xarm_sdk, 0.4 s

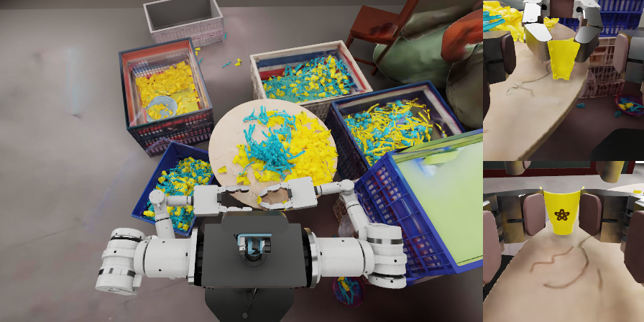R 342 -64 40, -9 97 -22, 100 9 0, 33. L 335 3 68, 8 -98 -16, -100 -8 1, 102. Camera -102 27 1354, 46 1 -89, 0 -100 -1
right.set_servo_cartesian([342.4, -64.3, 40.3, -179.7, -77.3, 94.7])
right.set_gripper_position(277)
left.set_servo_cartesian([335.0, 3.3, 68.1, 177.9, -81.0, -83.5])
left.set_gripper_position(850)

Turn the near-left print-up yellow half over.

right.set_servo_cartesian([344.7, -68.0, 33.2, -180.1, -77.9, 94.7])
right.set_gripper_position(273)
left.set_servo_cartesian([334.9, 3.3, 68.1, 177.9, -81.0, -83.4])
